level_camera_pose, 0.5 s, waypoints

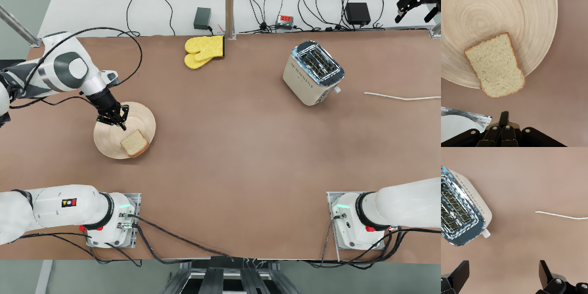R 606 511 597, 3 100 -6, 100 -3 -5, 88. L -413 742 338, 19 90 -40, 93 -3 36, 0. Camera 935, -3 95 32, 100 3 0
R652628399503600494600497495088 L397685334519590460593497536000

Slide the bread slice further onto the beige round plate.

R652628399503600494600497495089 L397684334521591463592495539000
